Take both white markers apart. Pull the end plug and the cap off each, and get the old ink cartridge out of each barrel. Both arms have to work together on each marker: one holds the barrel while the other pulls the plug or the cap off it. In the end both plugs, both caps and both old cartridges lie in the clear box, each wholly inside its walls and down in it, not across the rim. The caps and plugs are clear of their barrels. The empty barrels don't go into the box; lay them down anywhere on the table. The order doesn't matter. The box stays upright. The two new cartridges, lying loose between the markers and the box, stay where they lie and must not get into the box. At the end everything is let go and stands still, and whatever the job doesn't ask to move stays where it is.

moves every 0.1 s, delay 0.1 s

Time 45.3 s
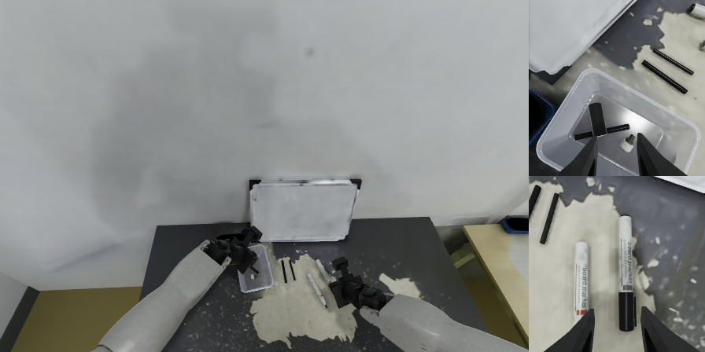C549 R562731331478582553592499539035e636627235 L492723350547582533567491427030e422644239 E500549

R504500502 L498495496502505496500
R501502503 L501493496503506495500
R498502504 L500492497503506496500
R499502505 L499492497503506496500
R497500505 L500494497502506496500
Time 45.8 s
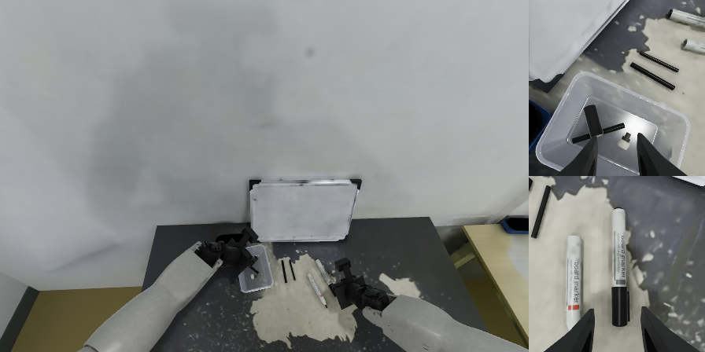C549 R565732330479583552592499538035e637627235 L491720348556577531559489420030e416641239 E500549

R497498505 L500497498501503498500
R497497505
R498497505
R498497504
R499498503
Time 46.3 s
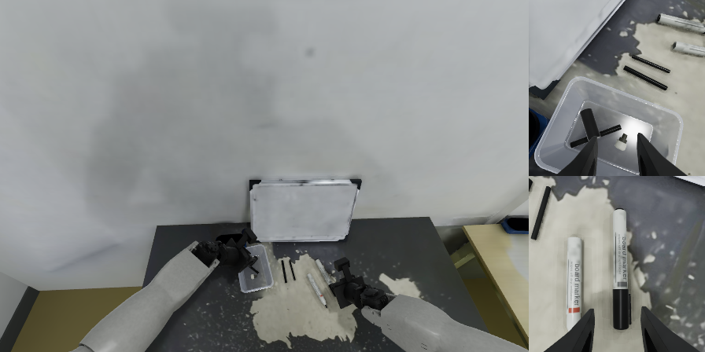C549 R564733331479582552592499538035e636627235 L491719347559575530556489418030e414640239 E500549

R499499502
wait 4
R498505507 L500497499501502498500
R495511514 L501495497502505497500
R492517524500499500500 L500491495504508494500
R488520529 L500490493505510493500
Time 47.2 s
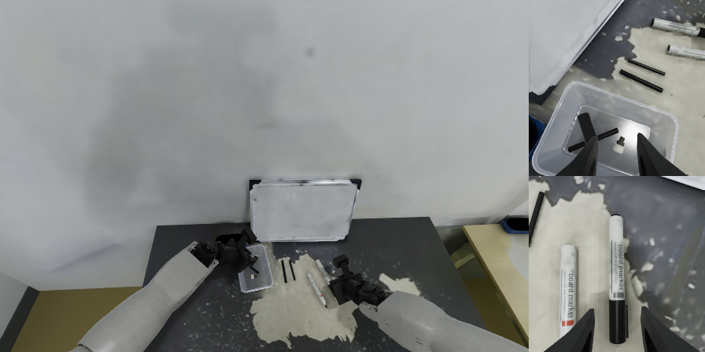C549 R564735335478582553592500538035e633629238 L493718346563572529552488415030e414640239 E500549

R490516525501498500500 L498492496504508495500
R492517518 L498490495504509494500
R493520511 L500487494505511492500
R499517506 L499492496503508494500
R498512502 L497493496503508494500
